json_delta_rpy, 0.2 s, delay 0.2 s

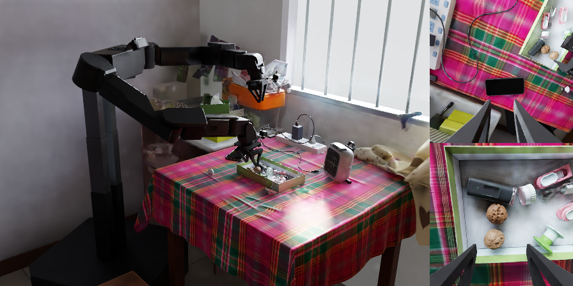R 570 52 62, 16 19 -97, 84 -55 3, 61. L 543 258 277, 20 -3 -98, -12 -99 0, 27. Camera 1045 -1661 792, -33 88 -34, 94 35 0

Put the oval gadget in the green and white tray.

{"right": {"position": {"x": 16.9, "y": -18.2, "z": 2.0}, "rotation": {"roll": 2.8, "pitch": -3.4, "yaw": -2.3}, "grip": 0.62}, "left": {"grip": 0.28}}
